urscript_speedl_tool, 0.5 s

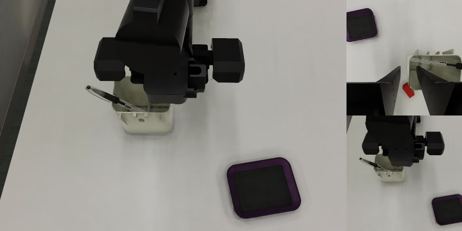R -15 416 194, -1 96 -28, -100 0 3, 28. Camera 529, -3 93 36, 100 3 0

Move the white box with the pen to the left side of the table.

speedl(in_tool([-0.007, 0.000, 0.021, 0.00, -0.01, 0.00]), a=5)
rq_move(255)
